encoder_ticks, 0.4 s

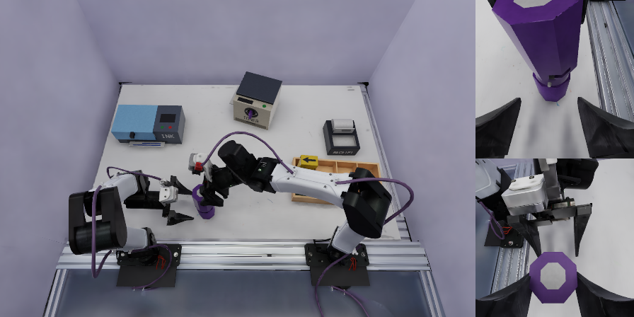R joints 60 95 66 -8 -29 -12, 153 121 158, -9 86 -51, 99 1 -14, 58. L joints 11 79 27 -59 73 114, 148 173 69, 6 -96 -27, -100 -6 -1, 82. Camera -150 10 957, 47 1 -88, 0 -100 -1
2734,3126,2804,1952,1715,1915,58,2175,2952,2353,1376,2875,3350,82

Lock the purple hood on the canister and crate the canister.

2748,3103,2775,1994,1768,1950,17,2175,2952,2354,1376,2874,3350,82
